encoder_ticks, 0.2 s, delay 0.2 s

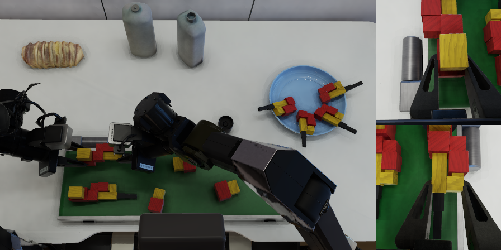R joints 54 128 -87 8 25 -24, 231 133 78, 0 75 -66, 100 0 1, 31. L joints 2 102 -53 47 -49 94, 221 221 70, -2 -75 -66, -100 -1 4, 28. Camera 1 2 865, 35 -2 -94, 0 -100 2
2662,3499,1056,2135,2338,1778,31,2067,3213,1441,2581,1494,3117,28

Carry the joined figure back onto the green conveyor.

2689,3513,1056,2109,2323,1795,0,2109,3195,1474,2586,1484,3174,0
